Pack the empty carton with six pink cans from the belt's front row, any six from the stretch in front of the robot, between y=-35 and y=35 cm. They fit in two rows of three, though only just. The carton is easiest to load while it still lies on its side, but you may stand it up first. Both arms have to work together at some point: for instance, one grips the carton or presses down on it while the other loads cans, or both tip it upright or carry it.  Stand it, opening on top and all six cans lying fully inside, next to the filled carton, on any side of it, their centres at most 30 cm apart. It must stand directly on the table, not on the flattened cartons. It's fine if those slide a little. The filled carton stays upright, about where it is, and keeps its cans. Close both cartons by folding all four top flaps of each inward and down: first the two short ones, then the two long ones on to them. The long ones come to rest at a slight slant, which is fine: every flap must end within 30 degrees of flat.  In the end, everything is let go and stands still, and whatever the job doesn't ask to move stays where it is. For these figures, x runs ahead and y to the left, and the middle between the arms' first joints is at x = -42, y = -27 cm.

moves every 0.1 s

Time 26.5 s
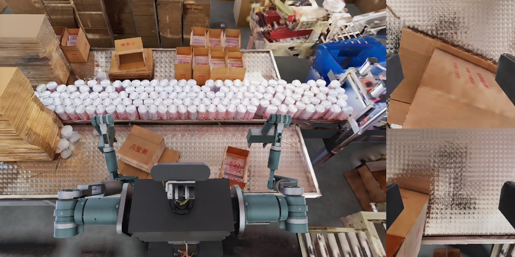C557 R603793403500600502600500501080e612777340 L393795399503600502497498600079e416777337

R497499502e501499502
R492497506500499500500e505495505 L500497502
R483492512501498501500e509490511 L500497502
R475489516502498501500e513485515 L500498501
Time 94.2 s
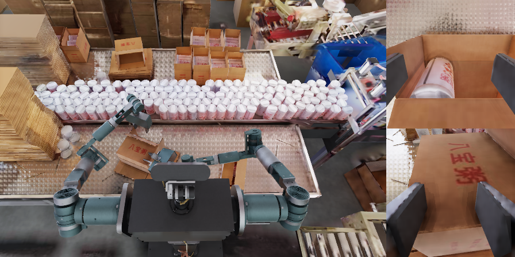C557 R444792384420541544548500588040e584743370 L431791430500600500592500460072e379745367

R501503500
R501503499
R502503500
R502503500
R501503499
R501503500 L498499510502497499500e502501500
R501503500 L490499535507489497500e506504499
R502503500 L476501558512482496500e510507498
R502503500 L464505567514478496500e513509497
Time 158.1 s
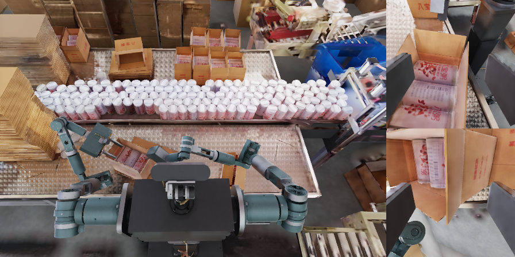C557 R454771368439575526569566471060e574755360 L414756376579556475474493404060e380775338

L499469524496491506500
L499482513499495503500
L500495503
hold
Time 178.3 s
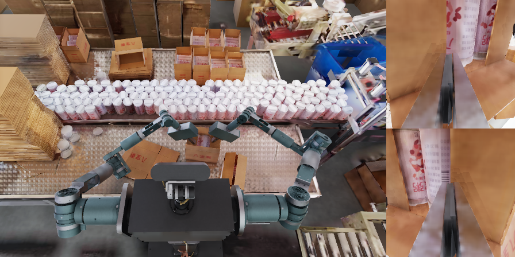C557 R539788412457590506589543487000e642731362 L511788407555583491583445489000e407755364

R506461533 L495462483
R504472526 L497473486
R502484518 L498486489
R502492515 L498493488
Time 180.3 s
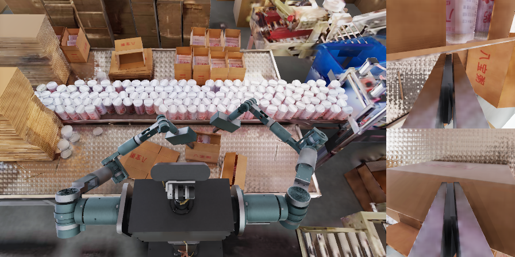C557 R540787424456590507589544488000e638730365 L509789400554584491583445489000e404760361

R498505490 L502504512
R499506489 L502505511
R499507489 L502506511
R498508488 L502507512
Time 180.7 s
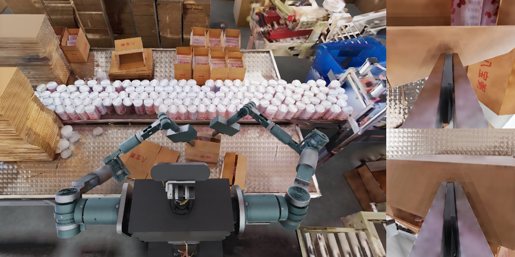C557 R540790420457590507589544488000e640731363 L510791405554584491583445489000e406758362

R498508488 L502507512
R498508488 L502507511
R499507489 L502507511
R500505493 L501504506e499494505
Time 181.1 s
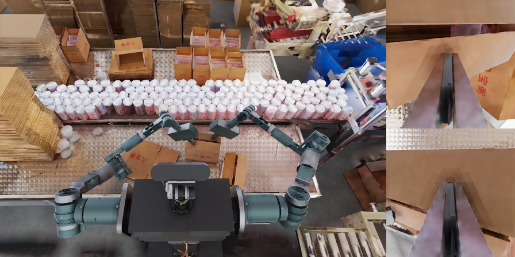C557 R539792417456590509589545488000e642732362 L511793408555583490582444489000e408756363

R500503497 L500501502e497496504
R508484497 L491483503
R516465496 L484465504
R522455498500500500540e514483496 L479455506501500500540
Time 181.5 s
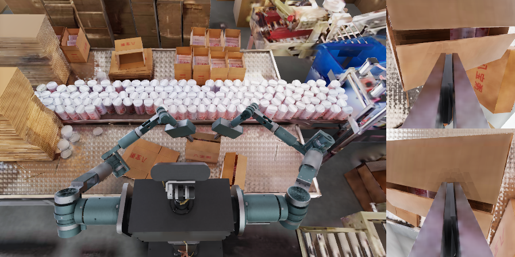C557 R544784413457590506589543487009e645728361 L507784409554583490583445489009e405753366

R524452498500500500540e515483495 L477453505501500500540
R522457498500500500540 L478457505500500500540
R521459499501500500540 L479459505500500500540
R512478500501500500527 L489477504501500500527e489487507
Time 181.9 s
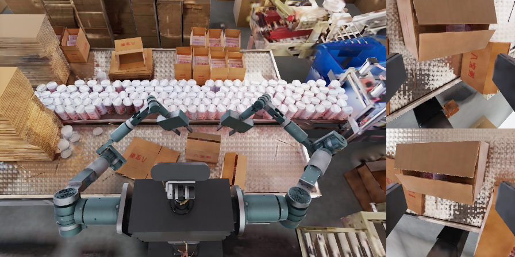C557 R552766413457590506589544488077e650722359 L498767411554583491582445488077e400746370

R503494501501501500506 L497494502501500499505e493494503
hold
hold
hold
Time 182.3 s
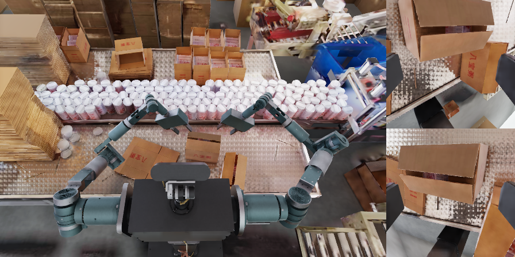C557 R553765413457590507589544488080e651721359 L497766412555583491582445488080e398745370

hold
hold
hold
hold
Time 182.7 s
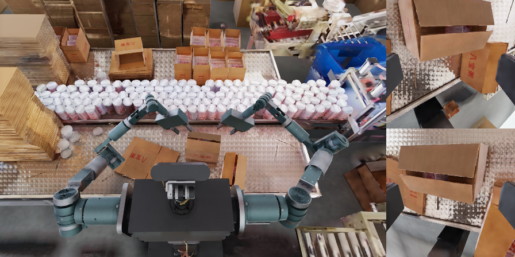C557 R553765413457590507589544488080e651721359 L497766412555583491582445488080e398745370

hold
hold
hold
hold
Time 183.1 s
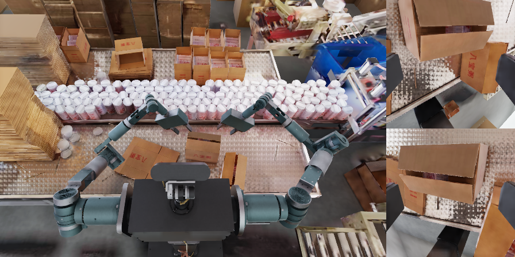C557 R553765413457590507589544488080e651721359 L497766412555583491582445488080e398745370

hold
hold
hold
hold
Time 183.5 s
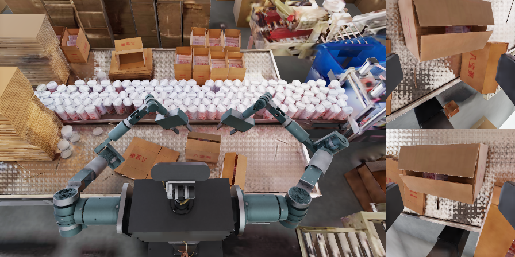C557 R553765413457590507589544488080e651721359 L497766412555583491582445488080e398745370

done
